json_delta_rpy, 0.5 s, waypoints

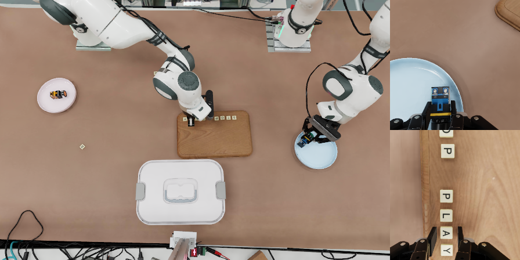R 460 14 34, 1 0 -100, 100 4 1, 34. L 554 532 42, 30 -30 -91, -71 -70 0, 31. Camera 845 54 1082, -30 -2 -95, -2 100 -1

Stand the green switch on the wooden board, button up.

{"right": {"position": {"x": -16.6, "y": -72.0, "z": 36.4}, "rotation": {"roll": -0.1, "pitch": 0.5, "yaw": 0.2}}, "left": {"position": {"x": -0.6, "y": -22.4, "z": 49.6}, "rotation": {"roll": 0.0, "pitch": 0.1, "yaw": -0.1}, "grip": 0.00}}
